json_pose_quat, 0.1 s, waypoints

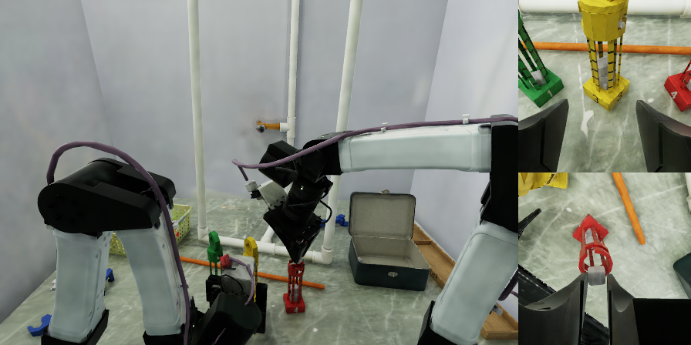R 190 -75 149, 35 21 -91, 76 -64 14, 15. L 163 35 49, 98 -17 -9, -17 -99 -1, 64. Camera -321 -11 520, 94 3 -35, 3 -100 0
{"right": {"position": [0.190, -0.075, 0.149], "rotation": [0.019, -0.882, -0.424, -0.206], "gripper": 0.015}, "left": {"position": [0.163, 0.035, 0.049], "rotation": [0.053, 0.735, -0.067, 0.673], "gripper": 0.064}}

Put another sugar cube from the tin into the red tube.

{"right": {"rotation": [0.018, -0.882, -0.423, -0.206], "gripper": 0.000}}
